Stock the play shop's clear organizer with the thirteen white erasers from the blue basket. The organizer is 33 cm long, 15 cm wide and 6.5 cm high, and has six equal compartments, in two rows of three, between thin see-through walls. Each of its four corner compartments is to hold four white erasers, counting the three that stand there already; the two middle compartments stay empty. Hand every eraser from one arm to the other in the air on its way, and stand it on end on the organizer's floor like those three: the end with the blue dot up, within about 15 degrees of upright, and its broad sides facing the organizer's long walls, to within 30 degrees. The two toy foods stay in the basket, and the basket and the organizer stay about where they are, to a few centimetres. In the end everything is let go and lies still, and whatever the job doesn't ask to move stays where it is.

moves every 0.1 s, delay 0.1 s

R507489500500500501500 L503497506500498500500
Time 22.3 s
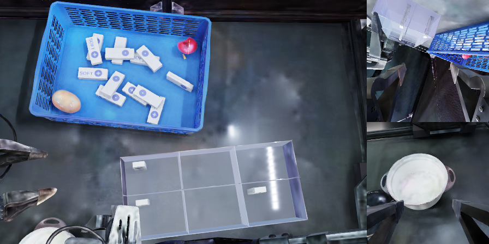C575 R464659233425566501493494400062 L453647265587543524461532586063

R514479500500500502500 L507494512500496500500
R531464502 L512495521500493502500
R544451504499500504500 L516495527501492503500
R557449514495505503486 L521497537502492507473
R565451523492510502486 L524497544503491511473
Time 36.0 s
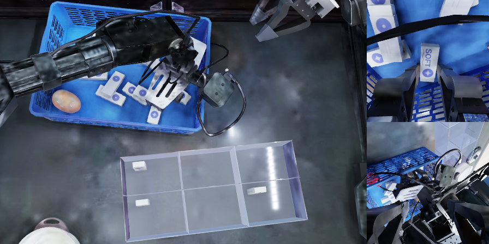C575 R536630321440566454500557582049 L506681310513599489553502585020

L500499500500500500481
R502497501504498503500 L503485501501500498481
R503494503508496505500 L506472503502500497481
R503494502515490510500 L506453503502500497490
R503495501521485514500 L505437503502500496490
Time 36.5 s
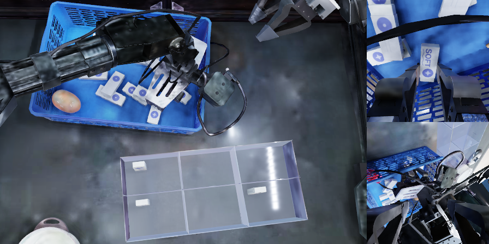C575 R536630321439566456490549587049 L506677310513599489554502584019

R505497502528480517500 L504420504497494493490
R506498504532477519500 L503411506492488490490
R505498503535475520500 L510412510480476481490
R504499502536475520500 L517419512471467474490
R500498497537473519500 L524438512464463471490
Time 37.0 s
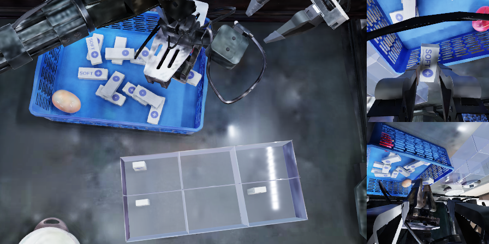C575 R536630322435566462451501587049 L509649310529593478538510592019

R496499494537472518500 L529451510462462471490
R496496494534475516500 L529468511465466473490
R497494494531478513500 L529477514468470474490
R499494496522485509500 L522489512478478481490
R500496497515490506500 L516498510485485487490
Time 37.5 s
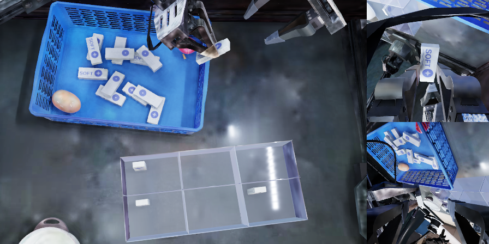C575 R535629322431566470430448549049 L521636315575557466502549587019

R500503497506494503500 L510505498492494494490
R500509499501498501500 L507510489495499499490
R500508498 L504511489497501501490
R500507499 L503508491
R500505499 L502504496
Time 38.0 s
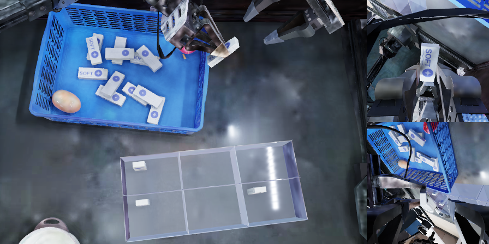C575 R535630322430566471429442540049 L525637314581548467499558582019

R500505498 L500503499
R500505499 L500503499
R500504499
R500503498
R500502499
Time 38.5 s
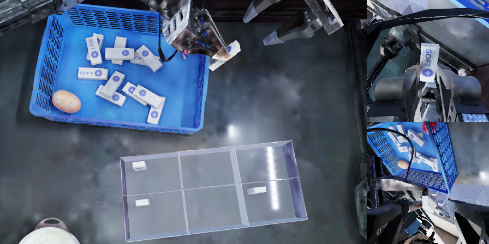C575 R535631322430566471429442540049 L525638314581548467499558581019

hold
hold
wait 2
R495498496503501500500
R491496492505503500500
R485505490504503499500
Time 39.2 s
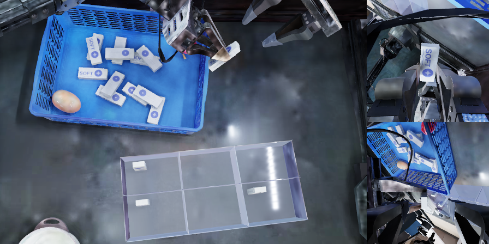C575 R535632321430566472429442540049 L525638314581548466499559581019

R481512489502503498500
R483514492
R487511494
R493507497500501500481
R496505498500501500481
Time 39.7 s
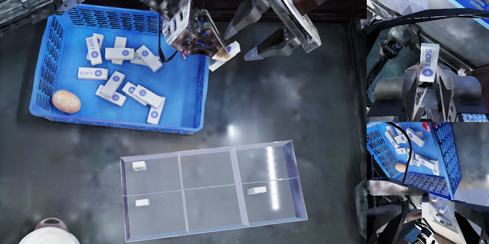C575 R528637317431568475429442540042 L525638314581548467499558581019

R498503499500501500489
R499502500
hold
hold
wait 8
R500499500500500500469
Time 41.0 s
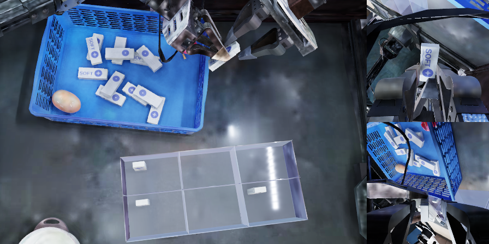C575 R527637316431568476429442541031 L525638314581548467499558581019

R500499500500500500469
R500499500500500500483
R501500500500500500493 L499498503
R501500500500500500493 L499499502
R501500501500500500493 L499498503
L499498503500499499521
L499500502500499500521
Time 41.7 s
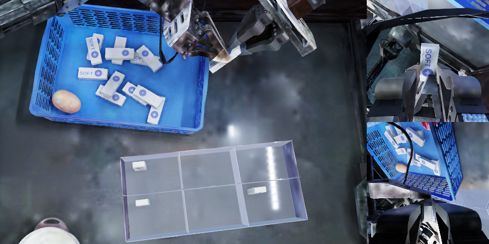C575 R527637316430568476429442541008 L526638313581548466499558581020

L499500502500499500518
hold
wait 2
L500498499
L496491503
L491484507501499498500
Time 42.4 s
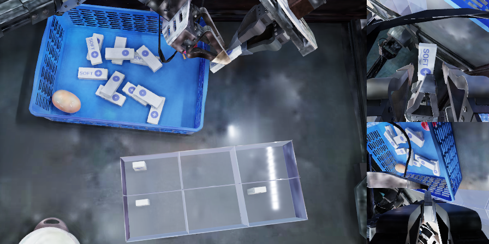C575 R527637316431568475429442541008 L525639314581548467498558581039

R506493505502499500494 L484480510502499498500
R512486510503497499494 L477480511
R506483498510485497494 L468486510503502502500
R498482482516473495494 L461490509504505505500
R480487456521461493494 L454495512508508509500
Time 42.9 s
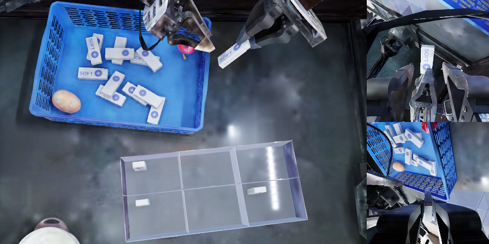C575 R530634317437572472423442526007 L515633318580551467498556583039

R466491438524454492494 L451496516512509511500
R457495428526451493494 L451510519514511517500
R454499426526451495494 L452522521515512523500
R453503427526454496494 L460529520518513527500
R452507428525455497494 L468534520520513530500
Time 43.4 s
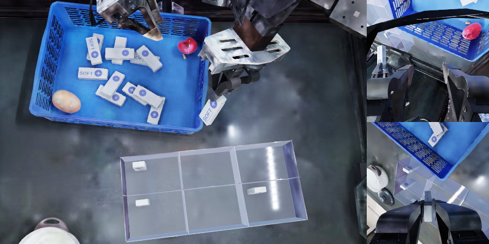C575 R514634287468589466427454449007 L493638325556576469500538592039

R451509428525456499494 L479539519520510531500
R451511430525456500494 L487541516520508531500
R452514432525457501494 L496538513519505528500
R452516433524457502494 L501535512518503524500
R459518445522462504494 L506530509515501519500
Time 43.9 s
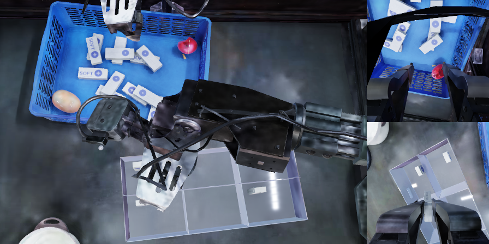C575 R494642257487598485480482404007 L485653332515598489499511599039

R466519455520466505494 L510525505512501515500
R478518476514479504494 L507518501507500510500
R487516490508489504494 L504514500504500505500
R495510498504496502494 L500510501502500503500
R499508500 L499510500
